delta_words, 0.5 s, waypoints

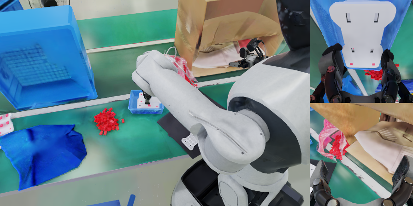R 420 761 860, -77 24 59, 61 1 79, 120. L -39 890 689, -7 100 2, 4 3 -100, 68. Camera 976, 0 81 59, 100 0 0

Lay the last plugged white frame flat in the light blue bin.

L left 10 down 45 away 5 cw 2 close 22
